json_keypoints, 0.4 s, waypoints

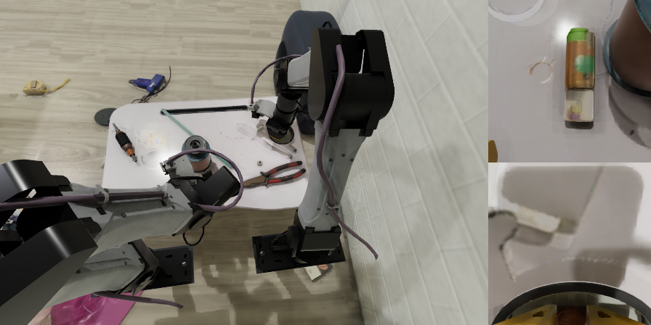R 363 -205 1, -1 0 -100, 82 -57 -1, 14. L 188 82 54, 58 22 -78, 35 -94 0, 83. Camera -22 -4 650, 40 -11 -91, -13 -99 7
{"right": {"points": [364.3, -204.6, 120.7, 348.5, -195.3, 0.9, 376.5, -214.8, 0.5]}, "left": {"points": [118.5, 55.5, 147.6, 206.6, 33.8, 53.7, 170.1, 130.3, 53.8]}}

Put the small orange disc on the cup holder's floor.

{"right": {"points": [364.4, -204.7, 120.8, 354.4, -199.4, 0.9, 370.8, -210.9, 0.7]}, "left": {"points": [119.2, 54.9, 148.9, 209.3, 33.8, 56.5, 172.4, 131.0, 56.8]}}
